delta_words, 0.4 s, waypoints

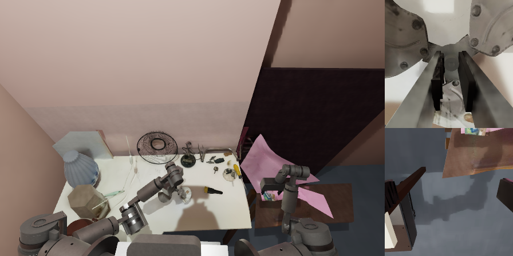R 493 1213 484, 3 100 -2, 100 -3 -3, 96. L -124 1223 519, 0 100 0, 53 0 85, 13. Camera 1299, 0 76 65, 100 1 0

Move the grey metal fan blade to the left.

L left 151 down 11 away 21 tipaway 1 cw 2 tipright 1 close 13
